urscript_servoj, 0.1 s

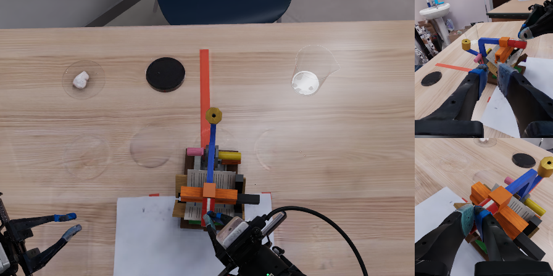R joints -6 38 -53 102 17 -12 0, 233 -3 146, 71 61 -36, 66 -75 4, 0. L joints -7 -66 58 65 -13 -22 -77, 221 190 200, 42 -91 -1, -89 -41 -20, 10. Camera 125 2 814, 33 -1 -94, -3 -100 0
servoj([-0.1080, 0.6564, -0.9325, 1.7876, 0.2942, -0.2158, -0.0002]) # right
rq_move(255) # right
servoj([-0.1257, -1.1543, 1.0081, 1.1375, -0.2252, -0.3853, -1.3434]) # left
rq_move(228) # left

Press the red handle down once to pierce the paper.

servoj([-0.1288, 0.6423, -0.9483, 1.7313, 0.2590, -0.2332, 0.0664]) # right
rq_move(227) # left
